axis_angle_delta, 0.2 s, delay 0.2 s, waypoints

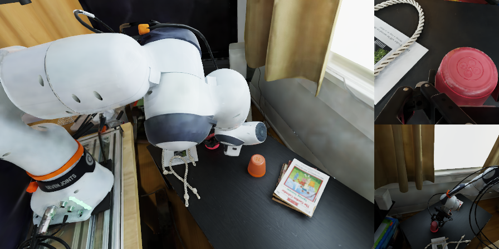R 456 254 55, -35 69 -63, 89 45 -1, 67. Camera 289 -358 771, 8 73 -68, 95 -27 -18

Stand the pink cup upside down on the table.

position: 0.7 0.5 -1.3; rotation: 0.82 0.01 0.58 1.2; gripper: 2.7
